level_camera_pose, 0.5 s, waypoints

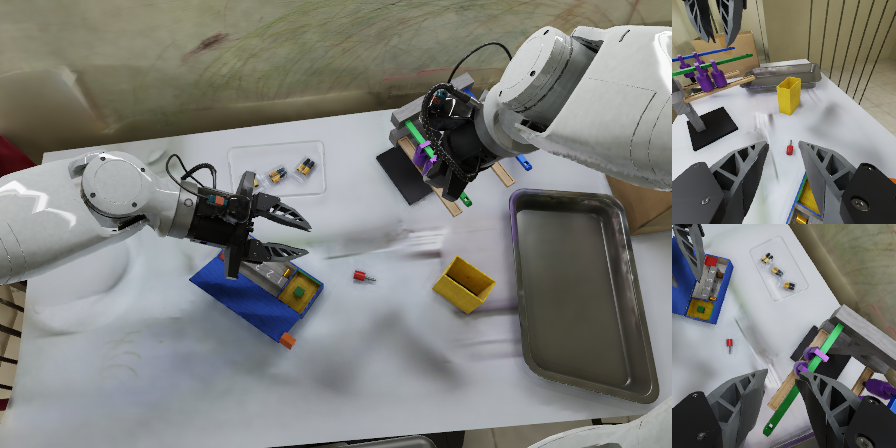R 153 645 326, -29 94 18, 38 -5 92, 33. L -34 715 242, 89 46 -8, -12 6 -99, 30. Camera 864, 2 94 35, 100 -2 0
R538661331471594518538495592033 L491679311589546492488506401030

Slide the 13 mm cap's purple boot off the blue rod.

R560663354491598515584500554034 L529675305594512531531500405030
